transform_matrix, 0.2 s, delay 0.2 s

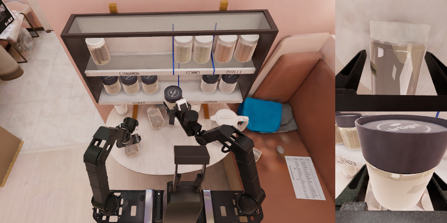R 430 7 532, 92 40 -1, 40 -92 0, 84. L 301 249 326, 31 6 -95, 28 -96 3, 98. Camera -173 23 1320, 57 1 -82, -1 -100 -3
right matrix: 0.011 0.401 0.916 0.430 0.008 -0.916 0.401 0.007 1.000 0.003 -0.013 0.532; gripper: 0.084
left matrix: 0.909 0.278 0.310 0.301 0.272 -0.960 0.063 0.249 0.315 0.027 -0.949 0.326; gripper: 0.098

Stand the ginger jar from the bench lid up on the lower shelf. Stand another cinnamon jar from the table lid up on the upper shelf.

right matrix: 0.008 0.394 0.919 0.482 0.005 -0.919 0.394 0.016 1.000 0.002 -0.009 0.529; gripper: 0.043
left matrix: 0.921 0.286 0.266 0.306 0.283 -0.958 0.051 0.250 0.269 0.029 -0.963 0.325; gripper: 0.045
